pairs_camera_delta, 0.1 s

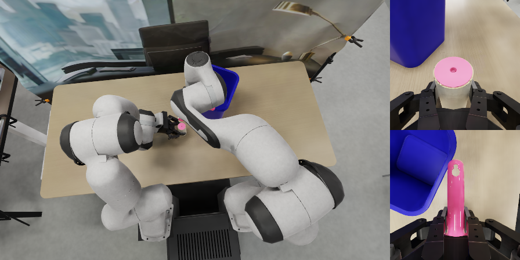R 12 -103 976, 1 35 94, 8 93 -35, 21. L -70 -4 1210, 82 13 55, 9 93 -36, 40. Camera 1193, -2 -35 -94

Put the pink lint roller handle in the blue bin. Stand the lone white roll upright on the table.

R: position x=+2 y=-1 z=-2 rotation rx=+0.0 ry=-0.2 rz=-0.8 grip=-21 | L: position x=+1 y=-1 z=+0 rotation rx=+0.6 ry=+0.0 rz=+0.0 grip=-40
